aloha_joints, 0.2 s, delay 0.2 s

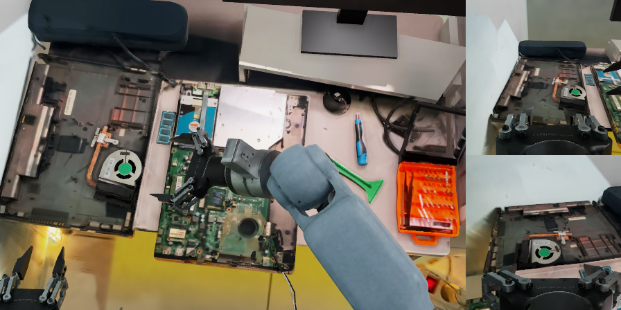R joints -48 74 -4 86 -5 -21 -42, 441 104 66, 27 78 -57, 95 -32 0, 104. L joints 117 -70 -37 -124 -19 3 -2, 286 275 129, 86 -7 -50, -7 -100 0, 49. Camera 114 -13 1063, 33 -1 -94, -4 -100 0
[2.047, -1.229, -0.653, -2.161, -0.333, 0.057, -0.032, 0.47, -0.837, 1.285, -0.067, 1.501, -0.082, -0.365, -0.740, 1.00]

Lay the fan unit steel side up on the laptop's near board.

[2.047, -1.229, -0.653, -2.161, -0.333, 0.057, -0.032, 0.46, -0.766, 1.343, -0.155, 1.400, -0.064, -0.348, -0.694, 1.00]
